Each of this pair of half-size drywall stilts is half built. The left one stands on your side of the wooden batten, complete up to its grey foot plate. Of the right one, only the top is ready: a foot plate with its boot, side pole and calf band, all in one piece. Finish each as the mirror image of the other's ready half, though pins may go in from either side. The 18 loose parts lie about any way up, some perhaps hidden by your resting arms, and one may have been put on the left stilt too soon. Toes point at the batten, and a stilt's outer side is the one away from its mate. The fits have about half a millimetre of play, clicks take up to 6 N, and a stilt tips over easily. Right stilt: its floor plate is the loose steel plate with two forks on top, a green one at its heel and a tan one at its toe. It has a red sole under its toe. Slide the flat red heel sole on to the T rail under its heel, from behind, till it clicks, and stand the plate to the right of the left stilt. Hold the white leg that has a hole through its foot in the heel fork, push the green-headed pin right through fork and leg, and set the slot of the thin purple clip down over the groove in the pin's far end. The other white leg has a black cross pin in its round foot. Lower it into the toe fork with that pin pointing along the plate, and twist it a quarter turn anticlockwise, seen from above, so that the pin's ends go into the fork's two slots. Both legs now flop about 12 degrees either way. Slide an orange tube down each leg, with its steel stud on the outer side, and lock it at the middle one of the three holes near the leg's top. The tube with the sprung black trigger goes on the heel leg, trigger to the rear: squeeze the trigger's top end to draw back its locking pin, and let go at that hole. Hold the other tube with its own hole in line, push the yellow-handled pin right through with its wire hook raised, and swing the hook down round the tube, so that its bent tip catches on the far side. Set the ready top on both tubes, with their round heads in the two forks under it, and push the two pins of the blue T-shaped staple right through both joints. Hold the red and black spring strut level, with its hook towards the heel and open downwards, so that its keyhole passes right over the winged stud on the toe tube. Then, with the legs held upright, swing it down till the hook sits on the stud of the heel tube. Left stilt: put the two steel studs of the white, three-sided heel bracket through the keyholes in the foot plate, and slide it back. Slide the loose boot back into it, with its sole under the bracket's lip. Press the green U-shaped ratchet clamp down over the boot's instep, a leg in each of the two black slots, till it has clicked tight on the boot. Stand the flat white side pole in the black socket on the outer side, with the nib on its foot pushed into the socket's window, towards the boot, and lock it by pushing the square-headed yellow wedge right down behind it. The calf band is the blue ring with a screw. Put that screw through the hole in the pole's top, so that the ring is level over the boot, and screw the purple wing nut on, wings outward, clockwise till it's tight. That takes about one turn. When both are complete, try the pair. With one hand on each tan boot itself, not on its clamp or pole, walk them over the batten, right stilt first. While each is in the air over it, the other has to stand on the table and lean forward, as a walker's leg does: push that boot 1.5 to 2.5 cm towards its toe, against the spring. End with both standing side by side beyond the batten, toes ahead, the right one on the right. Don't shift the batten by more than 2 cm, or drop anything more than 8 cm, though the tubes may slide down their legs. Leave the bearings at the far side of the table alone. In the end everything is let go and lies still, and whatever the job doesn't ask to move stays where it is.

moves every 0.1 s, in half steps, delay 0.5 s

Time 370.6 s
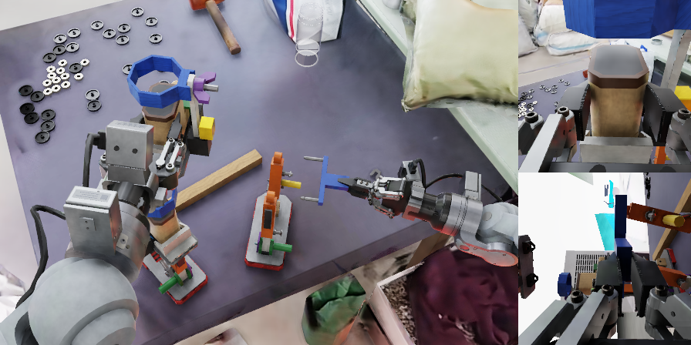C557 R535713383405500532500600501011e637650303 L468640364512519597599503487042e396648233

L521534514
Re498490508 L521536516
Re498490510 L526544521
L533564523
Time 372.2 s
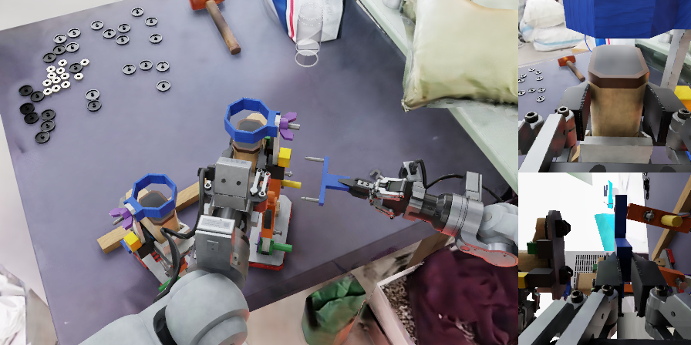C557 R535713383405500532500600501011e637649304 L497672374515518597599501484042e413667250

L514520510e518520502
L508514510
L506508510
L509506506
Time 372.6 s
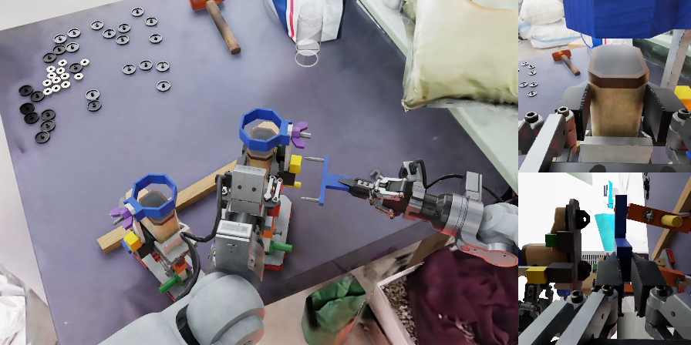C557 R535713383405500532500600501011e637649304 L501682377515519597599501484042e417671252

L509508504
L509506506
L508506508
L507502506
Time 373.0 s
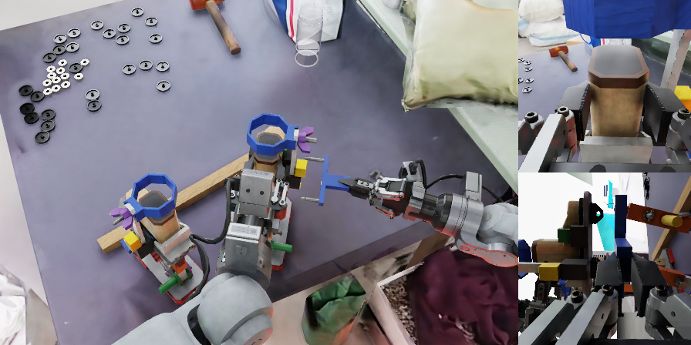C557 R535713383405500532500600501011e636648305 L503687379515519597599501484042e420674253

L503498503
L502494500
L502492500
L502492500
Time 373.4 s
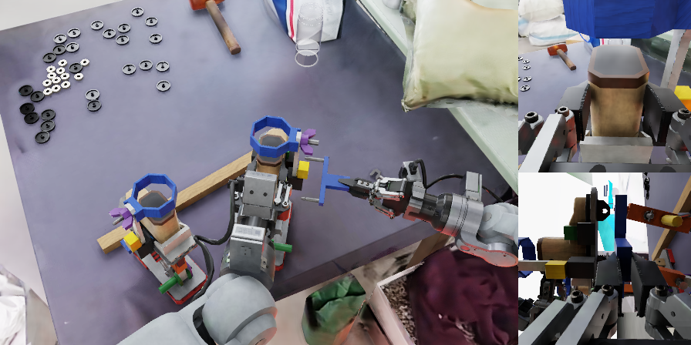C557 R535713383405500532500600501011e636648305 L505689380515519597599501484042e422675254

L502492500
L502492500
L502494500
L501494502
L501496502
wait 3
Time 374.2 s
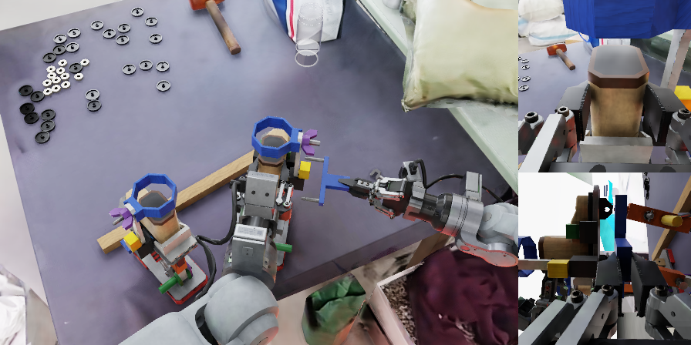C557 R535713383405500532500600501011e636648305 L505690380515519597599501484042e422675254

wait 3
L499502498500500498490
L497504497503502497490
L497506497
L494510499
L499508498
L499506498
L499506498
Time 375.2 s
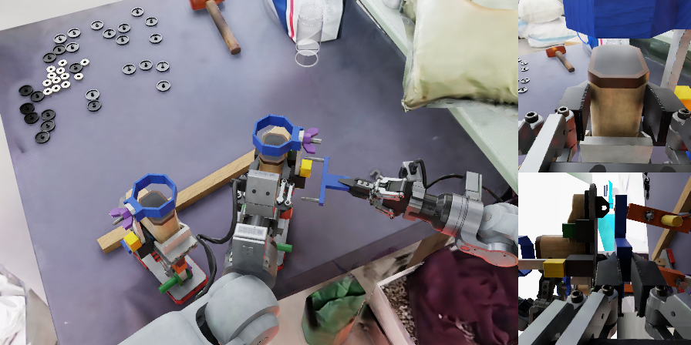C557 R535713383405500532500600501011e636648305 L506689380516517597599500483042e422675254

L499506498
L499504498
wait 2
L502506499
L502512499
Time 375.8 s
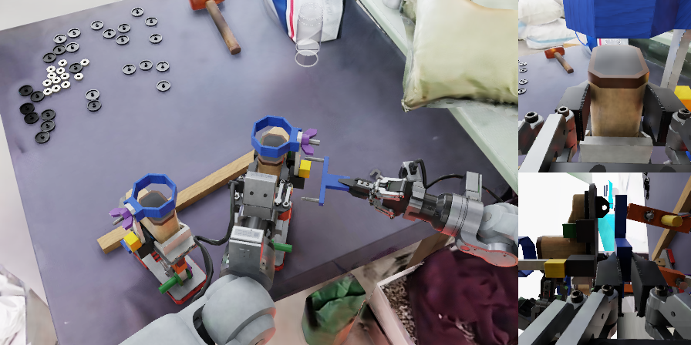C557 R535713383405500532500600501011e636648305 L505689380517517597599500483042e422675253

L500512500
L500514502
L500514502
L500514500
L502512500
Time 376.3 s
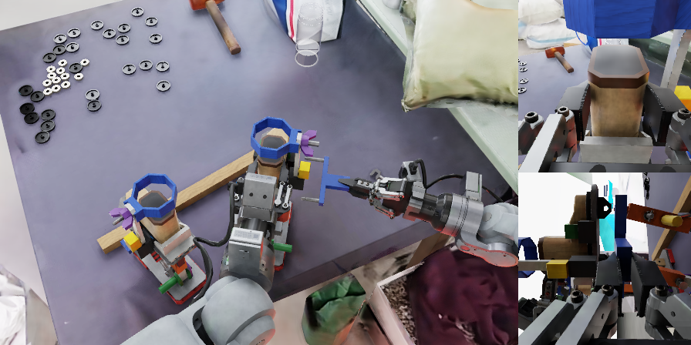C557 R535713383405500532500600501011e636648305 L505690380517517597599500483042e422675253

L502512500
L502512500
L502512500498500501490
L502514500
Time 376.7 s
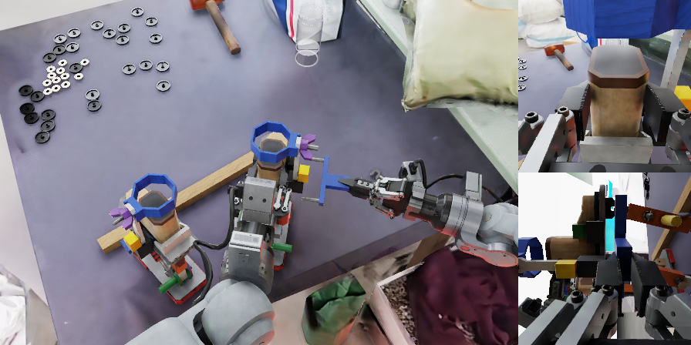C557 R535713383405500532500600501011e636648305 L505693380517517597599500483042e422676252

L502512500
L500510500
L500510500
L500500500
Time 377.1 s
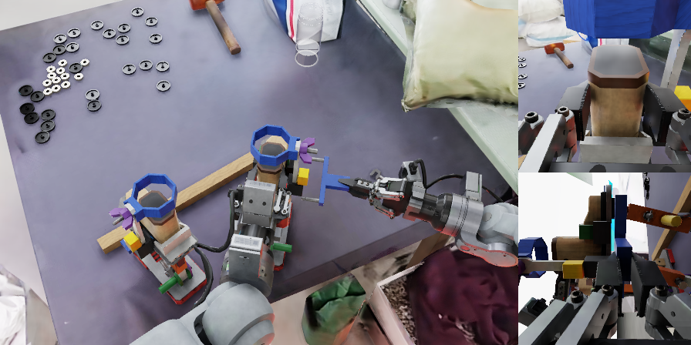C557 R535713383405500532500600501011e636648305 L505695380517517597599500483042e423677252

hold
hold
hold
hold
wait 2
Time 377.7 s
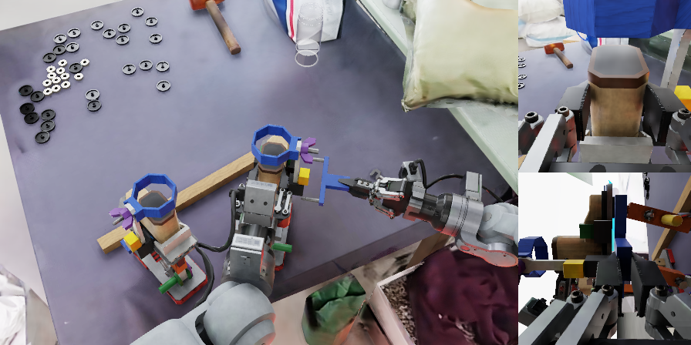C557 R535713383405500532500600501011e636648305 L505695380517517597599500483042e423677252

R487502501
R475504502
R477502500
R479500501
R481502503
R479502503
R485500502
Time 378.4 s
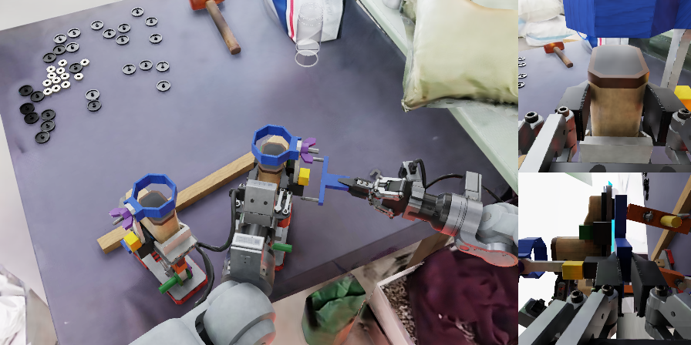C557 R534714384405500532500600501011e636648306 L505695380517518597599500483042e423677252

R487498503
R487498503500502502490
R483500504
R481502501
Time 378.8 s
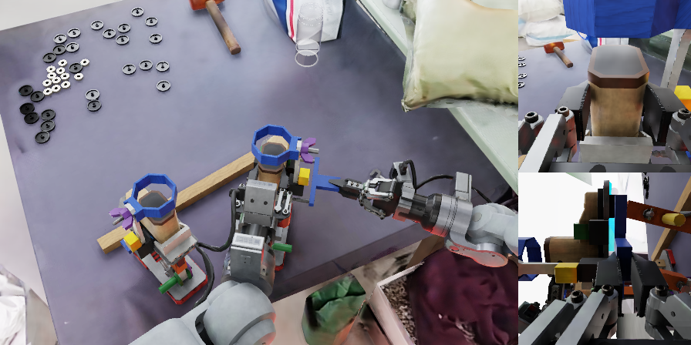C557 R530714384405500532500600501011e635649306 L505695380517518597599500483042e423677252

R487502501
R495498503
R497498503
R497498503
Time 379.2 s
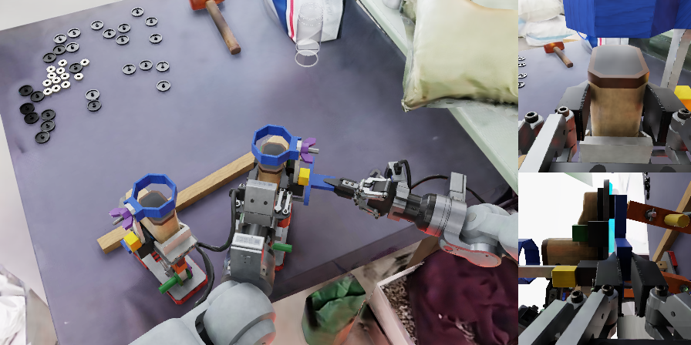C557 R528714384406500533500600501011e634650307 L505695380517518597599500483042e423677252

hold
hold
hold
R494500500
R487500503
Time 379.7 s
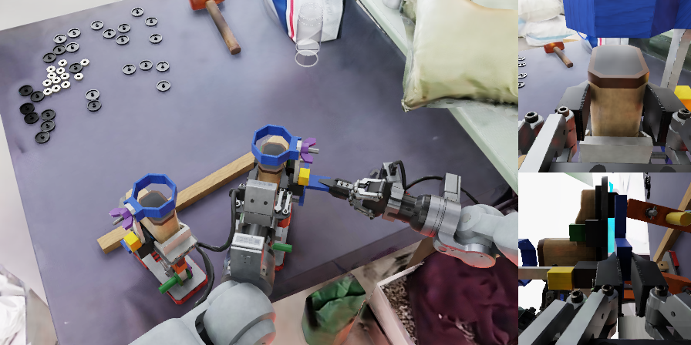C557 R526715384406499533500600500011e633651307 L505695380517518597599500483042e423677252

R487500503
R487498503
R487500501
R487500501
R487500501
R485500502
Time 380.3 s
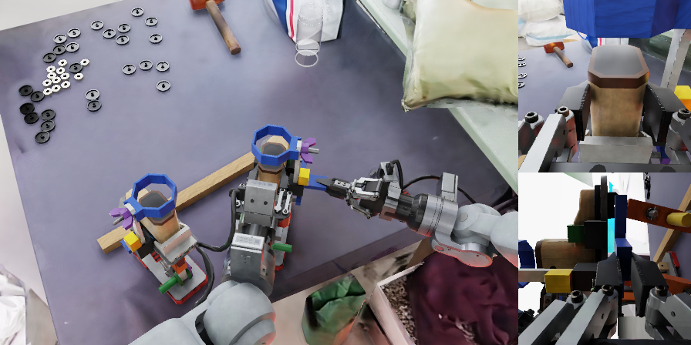C557 R525715385406499533500600500011e633652308 L505695380517518597599500483042e423677252

R487500501
R487500501
R487500503
R487500503
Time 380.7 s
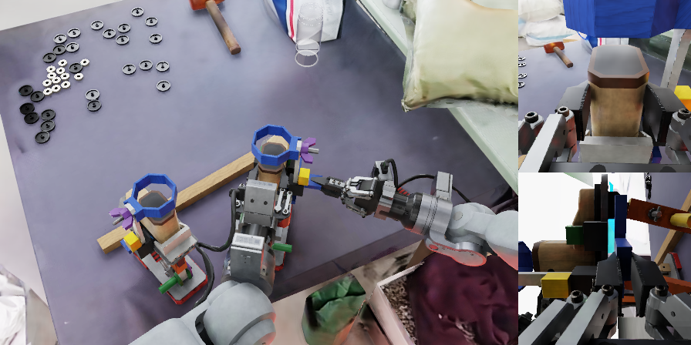C557 R522715385406499533499600501011e632653308 L505695380517518597599500483042e423677252

R487500501
R485500500
R485500500
R485500502
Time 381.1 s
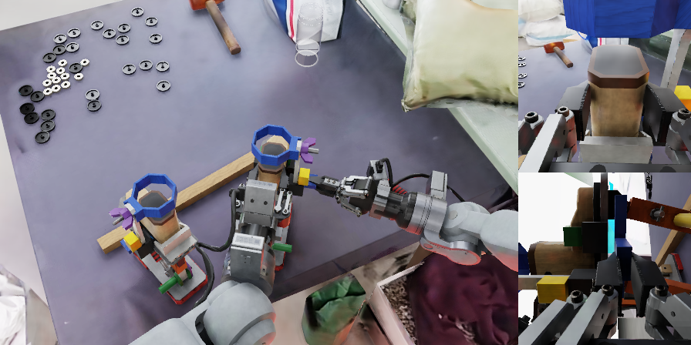C557 R520715385406499533499600501011e631653309 L505695380517518597599500483042e423677252

R485500502
R487500501
R492500500
R494500500
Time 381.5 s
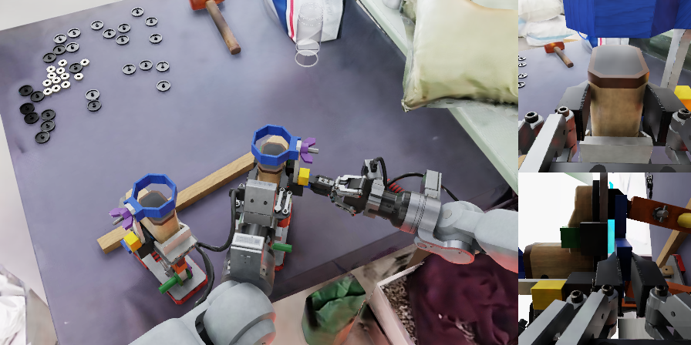C557 R517715386406499533499600501011e630654309 L505695380516518597599500483042e423677252

R494500499
R494500499
R494500499
R494500499
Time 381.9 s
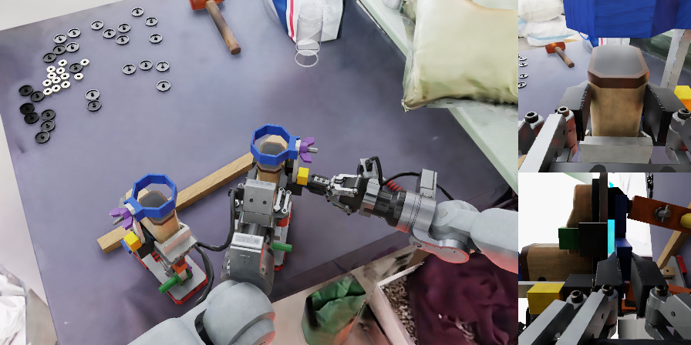C557 R516715386406499533500600501011e629655310 L505695380516518597599500484042e423677252

R496500499
R496500499
R498500500
R500500500
R500500500500500500514
R498500500500500500512
R498500500500500500510
L495500503
L496500501
L496500501
L496500501
R528500488 L496500501
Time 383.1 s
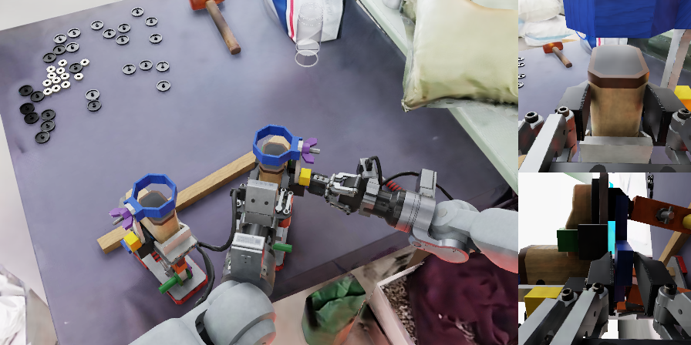C557 R515715386406499533499600501021e629655310 L506695380517518597598500483042e423677252

R554500481 L496500501
R560496459502498490516 L496500501
R548492442504494484516
R529486443503492486511
R529494450505490479500
R538498450507488471500
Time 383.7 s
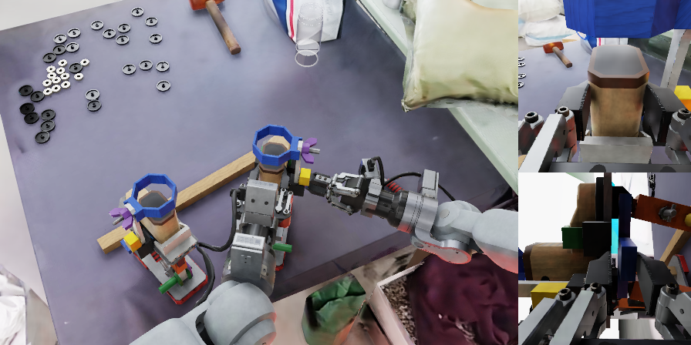C557 R518714386406498533499600501022e631653309 L506695380517518597599500483042e423677252

R541500469510488468500
R533508484510488468500
R530514497510486468500
R532516506513486466500
